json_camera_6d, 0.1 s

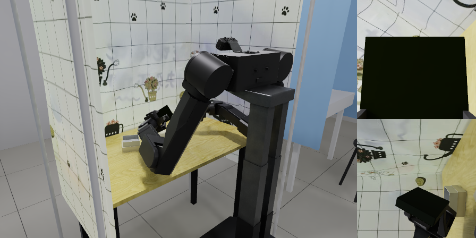R 67 -64 1447, -100 0 -2, -1 94 34, 99. L -97 -9 1376, 39 -40 83, 52 84 16, 69. Camera 598, 0 -94 -34
{"right": {"position": [0.067, -0.064, 1.447], "rotation": [-0.024, -0.340, 0.940, -0.008, 0.940, 0.340], "gripper": 0.099}, "left": {"position": [-0.097, -0.009, 1.376], "rotation": [0.761, -0.365, -0.536, 0.518, 0.840, 0.162], "gripper": 0.069}}

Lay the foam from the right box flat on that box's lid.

{"right": {"position": [0.064, -0.063, 1.446], "rotation": [-0.020, -0.337, 0.941, -0.011, 0.941, 0.337], "gripper": 0.100}, "left": {"position": [-0.093, -0.001, 1.378], "rotation": [0.682, -0.513, -0.521, 0.654, 0.747, 0.122], "gripper": 0.066}}
